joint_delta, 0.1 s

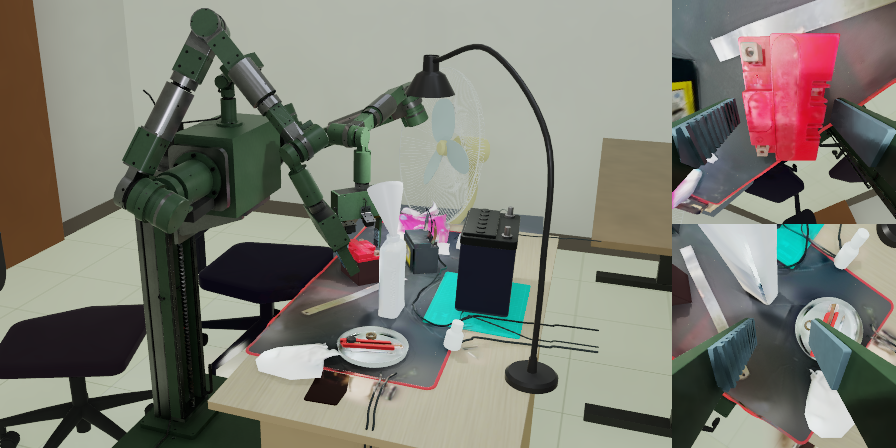R joints 68 113 -83 -115 65 -25 108, 409 -238 152, 39 22 -89, 57 -82 4, 47. L joints -24 91 7 -102 -112 78 -54, 347 36 90, 0 0 -100, -71 -71 0, 85. Camera 905 -1674 802, -32 88 -34, 94 34 0

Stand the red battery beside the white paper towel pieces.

R500500500500500500500501 L510502511495512490496500
